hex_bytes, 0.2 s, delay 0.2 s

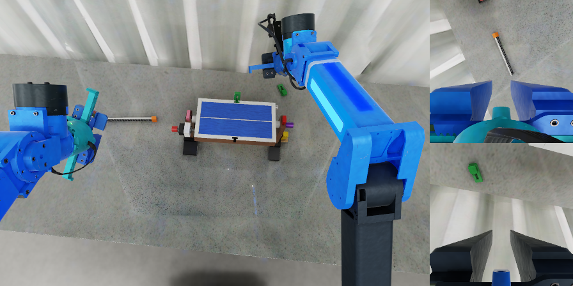R 162 608 477, -8 81 58, -99 1 -15, 24. L -239 516 242, 2 84 54, -38 50 -78, 24. Camera 750, 0 92 38, 100 0 0

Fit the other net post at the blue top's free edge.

92F71A9037C48487BAB74800800800800800800B7C
